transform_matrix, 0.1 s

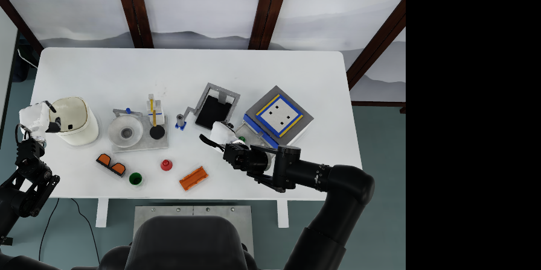R 428 -140 130, -2 -27 -96, 49 84 -25, 15, tips -54 128 175, -63 170 193, -61 125 142, -81 131 131, -100 135 121. L 505 414 186, 55 -33 -77, 82 40 41, 15, tips 44 113 194, 51 159 205, 49 121 147, 71 121 140, 92 120 134. Camera 59 -41 1165, 36 -1 -93, 0 -100 1
right matrix: -0.873 0.488 -0.017 0.428 0.474 0.838 -0.272 -0.140 -0.118 -0.246 -0.962 0.130; gripper: 0.015; thumb: -0.054 0.128 0.175; index: -0.063 0.170 0.193; middle: -0.061 0.125 0.142; ring: -0.081 0.131 0.131; little: -0.100 0.135 0.121
left matrix: -0.175 0.818 0.549 0.505 0.852 0.405 -0.332 0.414 -0.493 0.410 -0.768 0.186; gripper: 0.015; thumb: 0.044 0.113 0.194; index: 0.051 0.159 0.205; middle: 0.049 0.121 0.147; ring: 0.071 0.121 0.140; little: 0.092 0.120 0.134

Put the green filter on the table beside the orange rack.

right matrix: -0.870 0.491 -0.036 0.446 0.490 0.855 -0.170 -0.148 -0.053 -0.166 -0.985 0.116; gripper: 0.014
left matrix: -0.175 0.818 0.549 0.505 0.853 0.404 -0.331 0.414 -0.492 0.410 -0.768 0.186; gripper: 0.014
